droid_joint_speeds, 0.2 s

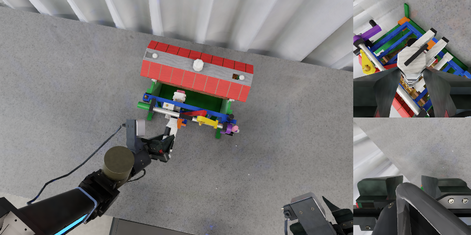R joints -12 61 37 -26 -1 -57, 290 -316 258, 64 -12 -76, -52 66 -54, 34. L joints -27 121 37 55 11 -49, 385 19 125, 68 -56 -48, 5 69 -72, 32. Camera 311 -16 768, 21 3 -98, 18 -98 1

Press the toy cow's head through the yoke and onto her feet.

[0.00, 0.00, 0.00, 0.00, 0.00, 0.00, 0.59, 0.09, 0.24, 0.04, 0.17, 0.08, 0.05, 1.00]
